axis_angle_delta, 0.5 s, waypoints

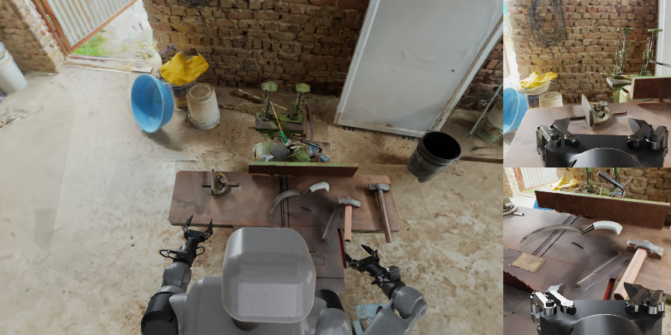R 294 -443 149, 75 31 -58, 37 -93 -1, 89. L 420 209 152, 95 -16 -26, -17 -99 1, 89. Camera -89 -3 1350, 55 0 -84, 2 -100 1

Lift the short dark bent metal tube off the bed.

right position: 5.9 2.6 -2.7; rotation: -0.16 0.46 0.87 12.0; gripper: 7.1
